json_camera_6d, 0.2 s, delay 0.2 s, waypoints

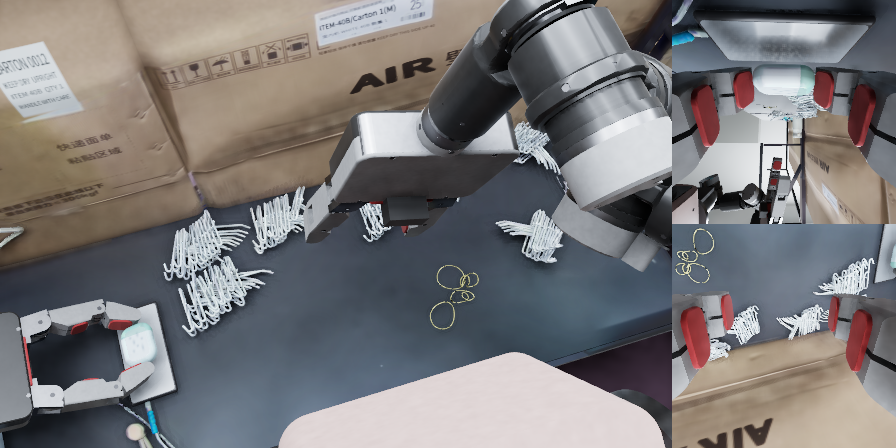R 32 2 725, -21 29 93, -97 3 -23, 106. L -283 175 851, 81 -7 58, -33 -87 37, 55. Camera 897, 0 -40 -92
{"right": {"position": [0.032, 0.002, 0.725], "rotation": [0.092, 0.955, -0.281, -0.973, 0.026, -0.228], "gripper": 0.106}, "left": {"position": [-0.283, 0.175, 0.851], "rotation": [-0.476, 0.493, 0.728, -0.333, -0.868, 0.370], "gripper": 0.055}}

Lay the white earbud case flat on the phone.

{"right": {"position": [0.032, 0.001, 0.726], "rotation": [0.093, 0.954, -0.284, -0.973, 0.026, -0.230], "gripper": 0.106}, "left": {"position": [-0.283, 0.176, 0.855], "rotation": [-0.472, 0.500, 0.726, -0.327, -0.864, 0.382], "gripper": 0.054}}
